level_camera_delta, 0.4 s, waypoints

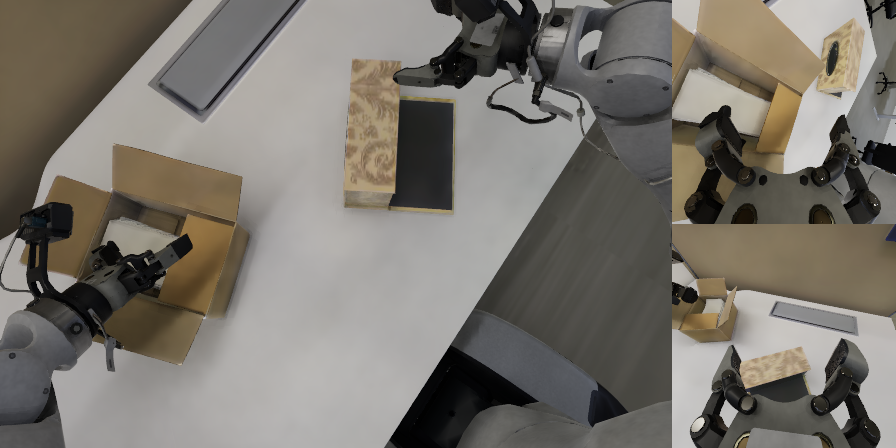R 92 462 333, -90 30 33, 34 -2 94, 121. L -241 586 86, 34 67 66, 85 -52 10, 120. Camera 771, 1 98 20, 100 -1 0

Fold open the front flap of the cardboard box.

L514503502500509494501
